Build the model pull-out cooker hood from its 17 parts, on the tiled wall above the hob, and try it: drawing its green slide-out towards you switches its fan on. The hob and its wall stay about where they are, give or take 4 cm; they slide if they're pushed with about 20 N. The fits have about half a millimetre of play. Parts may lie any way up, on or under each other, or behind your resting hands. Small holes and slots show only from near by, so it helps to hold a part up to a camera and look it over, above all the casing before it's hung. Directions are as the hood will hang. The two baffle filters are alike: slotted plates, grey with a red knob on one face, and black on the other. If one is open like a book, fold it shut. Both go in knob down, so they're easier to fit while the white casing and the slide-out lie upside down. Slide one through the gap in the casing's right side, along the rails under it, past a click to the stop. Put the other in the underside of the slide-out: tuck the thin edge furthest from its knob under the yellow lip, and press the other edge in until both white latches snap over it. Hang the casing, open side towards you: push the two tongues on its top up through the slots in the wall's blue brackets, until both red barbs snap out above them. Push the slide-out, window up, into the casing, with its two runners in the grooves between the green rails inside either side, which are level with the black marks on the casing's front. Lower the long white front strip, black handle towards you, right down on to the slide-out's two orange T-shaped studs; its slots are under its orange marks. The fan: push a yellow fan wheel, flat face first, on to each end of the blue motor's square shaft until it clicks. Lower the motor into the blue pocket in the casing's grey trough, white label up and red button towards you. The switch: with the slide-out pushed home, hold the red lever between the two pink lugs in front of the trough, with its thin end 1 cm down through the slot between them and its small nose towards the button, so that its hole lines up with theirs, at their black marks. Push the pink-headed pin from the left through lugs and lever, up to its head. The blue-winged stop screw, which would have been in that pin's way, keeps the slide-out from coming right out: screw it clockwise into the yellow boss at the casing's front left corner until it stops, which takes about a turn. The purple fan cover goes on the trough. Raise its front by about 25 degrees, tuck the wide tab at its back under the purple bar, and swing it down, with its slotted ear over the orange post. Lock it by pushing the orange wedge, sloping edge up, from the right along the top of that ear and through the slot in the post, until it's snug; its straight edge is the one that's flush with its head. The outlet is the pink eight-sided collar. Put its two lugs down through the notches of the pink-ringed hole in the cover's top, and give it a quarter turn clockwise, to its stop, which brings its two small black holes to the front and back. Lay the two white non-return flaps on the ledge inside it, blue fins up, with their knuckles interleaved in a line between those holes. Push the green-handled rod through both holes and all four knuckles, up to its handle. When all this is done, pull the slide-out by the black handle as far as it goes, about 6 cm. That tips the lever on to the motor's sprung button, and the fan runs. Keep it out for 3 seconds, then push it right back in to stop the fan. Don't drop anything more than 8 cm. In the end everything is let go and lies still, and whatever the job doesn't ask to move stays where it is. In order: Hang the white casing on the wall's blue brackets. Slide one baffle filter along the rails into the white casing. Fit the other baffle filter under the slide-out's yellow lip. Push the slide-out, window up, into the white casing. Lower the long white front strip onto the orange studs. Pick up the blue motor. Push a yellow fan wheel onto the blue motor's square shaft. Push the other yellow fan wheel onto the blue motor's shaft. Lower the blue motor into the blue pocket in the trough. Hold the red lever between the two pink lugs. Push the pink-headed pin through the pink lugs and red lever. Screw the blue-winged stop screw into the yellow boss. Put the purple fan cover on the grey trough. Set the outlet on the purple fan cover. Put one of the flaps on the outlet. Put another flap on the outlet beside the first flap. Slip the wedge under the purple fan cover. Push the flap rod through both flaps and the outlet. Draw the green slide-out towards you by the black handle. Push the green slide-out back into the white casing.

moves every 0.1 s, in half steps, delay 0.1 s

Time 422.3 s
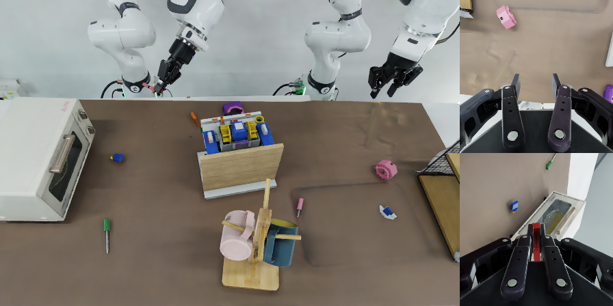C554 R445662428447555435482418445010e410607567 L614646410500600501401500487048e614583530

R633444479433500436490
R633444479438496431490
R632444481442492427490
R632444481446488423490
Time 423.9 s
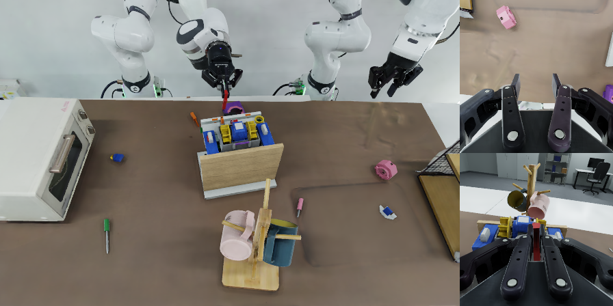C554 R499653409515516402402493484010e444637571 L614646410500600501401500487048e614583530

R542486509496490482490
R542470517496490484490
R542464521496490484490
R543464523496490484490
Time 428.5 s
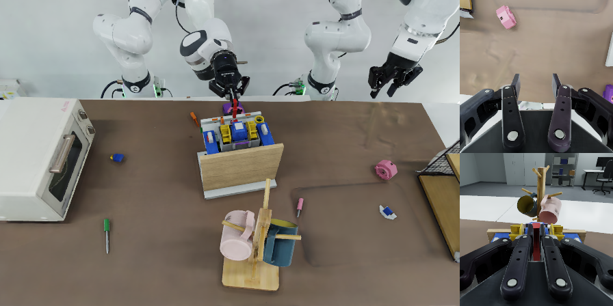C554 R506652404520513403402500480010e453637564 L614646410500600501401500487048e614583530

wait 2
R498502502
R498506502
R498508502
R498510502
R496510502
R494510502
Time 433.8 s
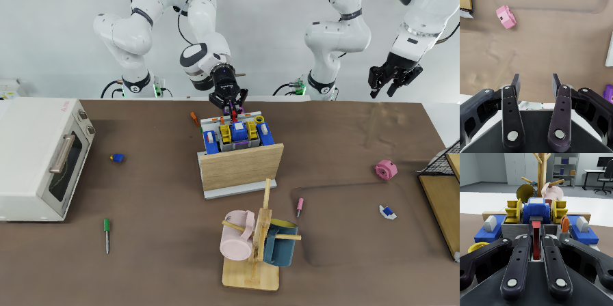C554 R506664404521512403402500479010e456646564 L614646410500600501401500487048e614583530

R500512502
R500512500
R500512500
R500512500
R500512500
R500512500
R500512500
R500512500
R500512500
R500512500
R500512500
R500510500
R500506500504502500490
R500504500504502498490
R500502500
R500500498
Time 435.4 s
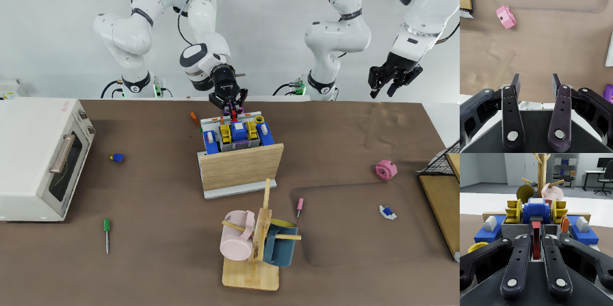C554 R506664404521511403402500479010e456647564 L614646410500600501401500487048e614583530

R500498498504500498490
R500496498
R500494498504500496490
R500492498504500500490
R500492498504500502490
R502492498504500506490
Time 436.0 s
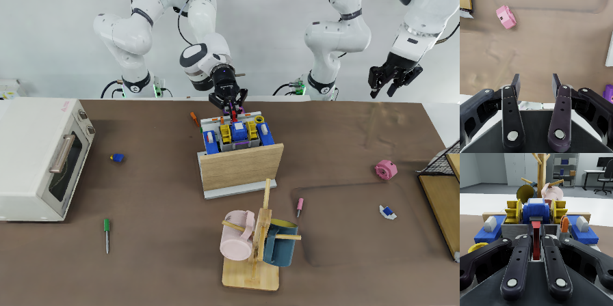C554 R506664404521511403402501479010e456647564 L614646410500600501401500487048e614583530

R502490498502500508490
R502490498502500506490
R502490496504500504490
R500488496
R500488496504500500490
R500486496
R502486496504500504490
R502486496
R502486496
R502486496
R502488496
R500492496
hold
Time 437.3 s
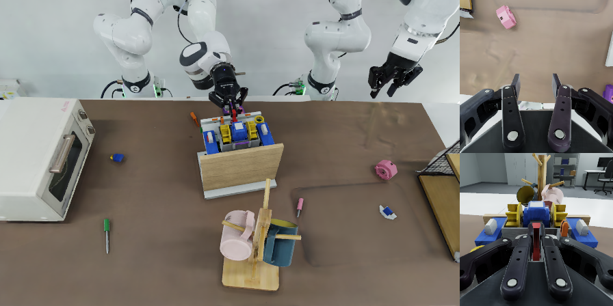C554 R506662404521513403402500479010e456644564 L614646410500600501401500487048e614583530

hold
hold
hold
hold
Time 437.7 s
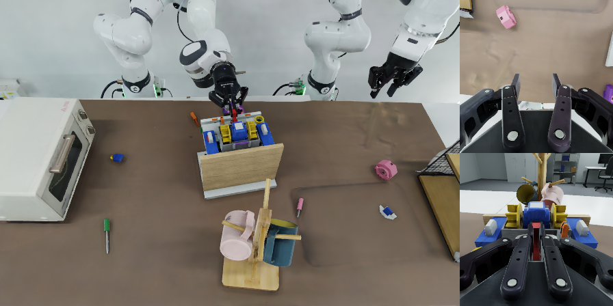C554 R506662403521514403402500479010e456642563 L614646410500600501401500487048e614583530

hold
L486512488498504500493
L475522475498508500493
L451544455496514500494
L433560438496518500500
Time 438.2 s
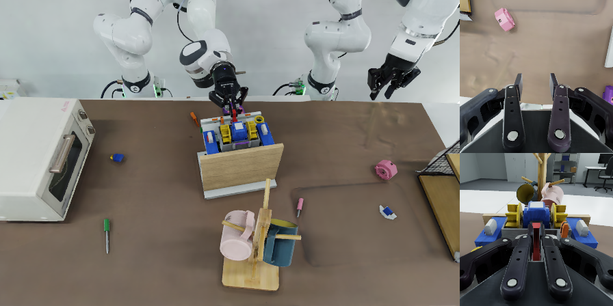C554 R506663403521514403402500479010e456642563 L611647409500600498401500489041e614583529

L420578420498522500500
L410590406500524500500
L406598398502524502500
L404602394502526502500
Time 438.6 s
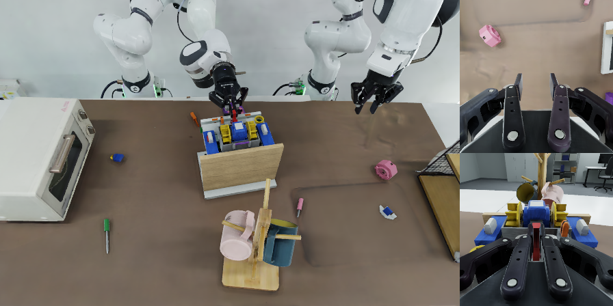C554 R506663403521515403402499479010e456642563 L601656401501600494400501497041e613582524

L406604394502526504500
L408602394502526504500
L410602392500526504500
L410602392500526502500
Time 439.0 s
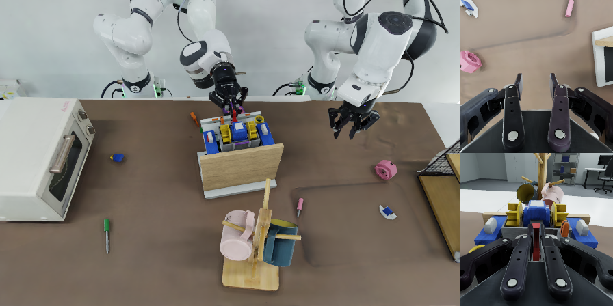C554 R506663403521514403402498479010e456643564 L586672387500600491400501510041e609582508

L412606394500526502500
L412612394502526502500
L420616400502524504500
L426618402502522504500
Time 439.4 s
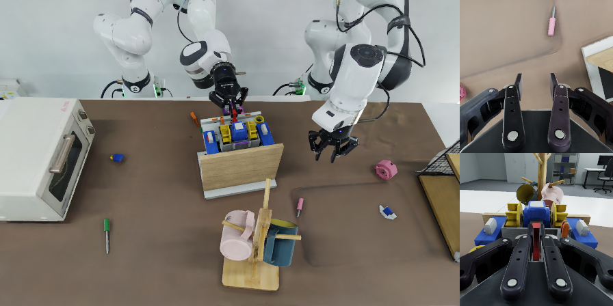C554 R506663403521514403402499479010e456643564 L575684376499599488402502520041e604584495

L442616417502518504500
L454612429504516504500
L469598445504510504500
L481586458504508504500
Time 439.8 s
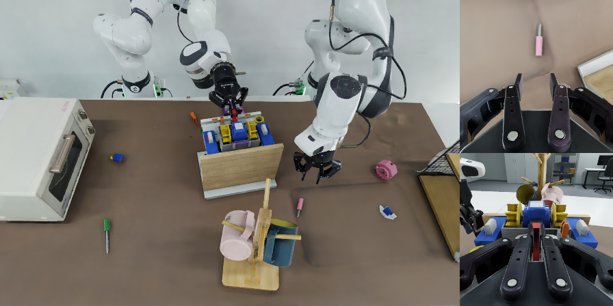C554 R506663403521514403402499479010e456643564 L566700367498599487404502528041e599588481

L489560468504506504500
L493540476504504504500
L494526480504504504500
L494520480504504504500
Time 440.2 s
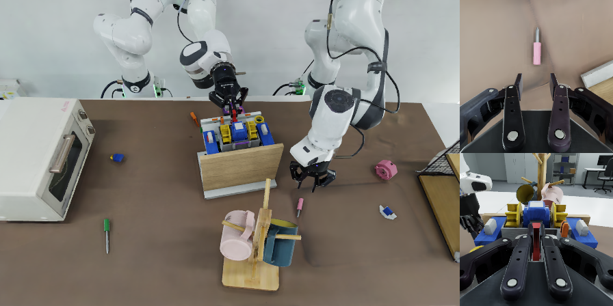C554 R506663403521514403402499479010e456643564 L566706365498599487404502528041e597591477

L494520482504504504500
L494520482506504504500
L496522484504502502500
L500518486
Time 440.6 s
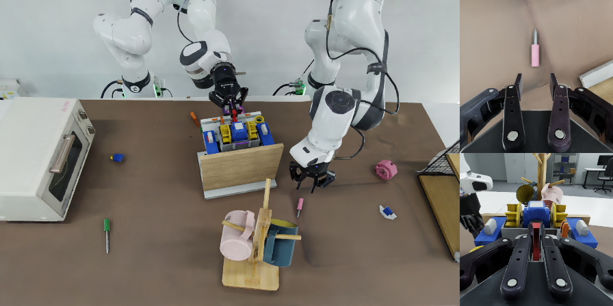C554 R506663403521514403402499479010e456643564 L565706364497599488404500529041e597591476

L504512490
L504504496
L504496500
L502494506
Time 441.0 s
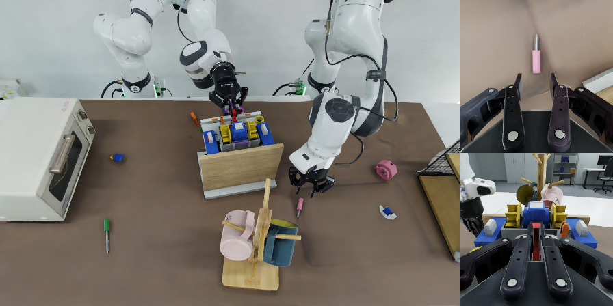C554 R506663403521513403402499479010e456643564 L565709362497599488404500529041e596593473

L500494508
L500494510
L500494508
L502494508
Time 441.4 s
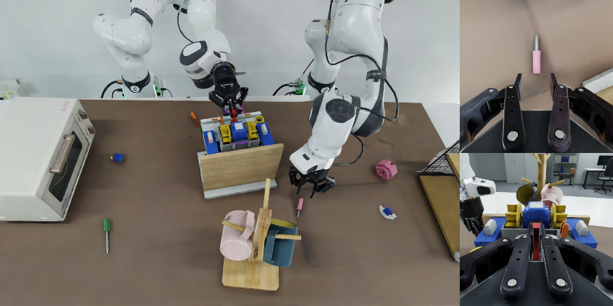C554 R506663403521513403402499479010e456643564 L565709362497599489404500530041e597593473

L502494506
L502494506
L502494506
L502494506
L502496506
L502500506
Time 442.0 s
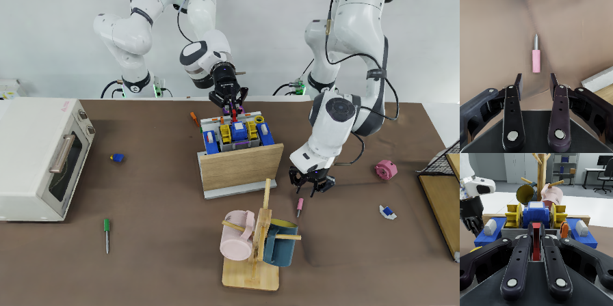C554 R506663403520513403402499479010e456643564 L565708362496599489404500530041e597593473

L502502504
L502504504
hold
hold
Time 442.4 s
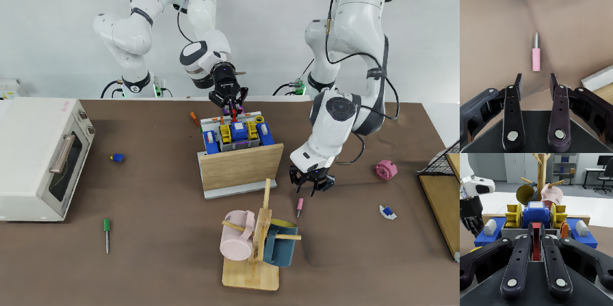C554 R506663403520513403402499479010e456643564 L565708363497599489404500530041e597592473

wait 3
L500514496
L500530496
L498542494
L496548490
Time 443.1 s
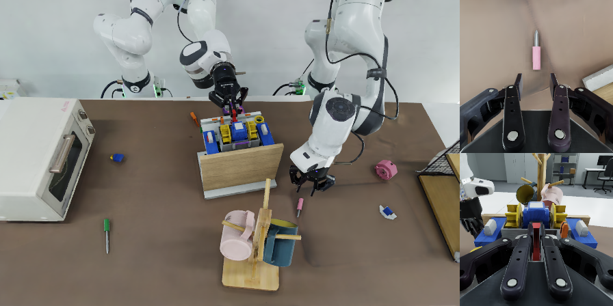C554 R506663403520513403402499479010e456643564 L565709364497599489404500530041e597592473

L494550484
L493552478
L493550476
L493546476
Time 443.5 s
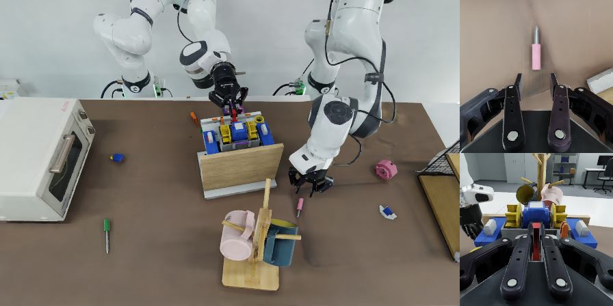C554 R506663403520513403402499479010e456643564 L566713365497599489404500530041e596593472

L493536478
L495528478
L494520480
L494518480
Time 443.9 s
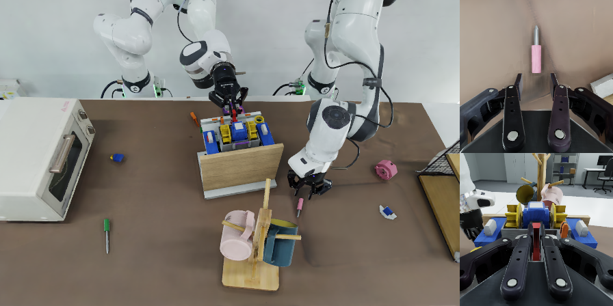C554 R506663403520513403402499479010e456643564 L566716364497599489404500530041e596594471

L492518480
L492518480
L492518480
L494514482
